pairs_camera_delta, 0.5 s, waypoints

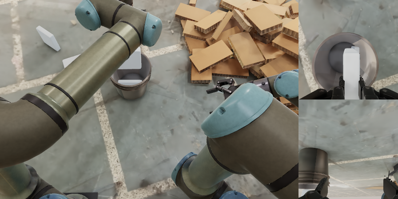R 226 13 901, -84 25 48, 1 90 -44, 87. L -87 -190 906, 1 49 87, 1 87 -49, 22. Camera 1017, 0 -44 -90

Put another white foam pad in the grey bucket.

R: position x=+1 y=-1 z=+0 rotation rx=+0.0 ry=-0.1 rz=+0.4 | L: position x=+5 y=+64 z=+140 rotation rx=-3.0 ry=-0.4 rz=+0.2 grip=-22
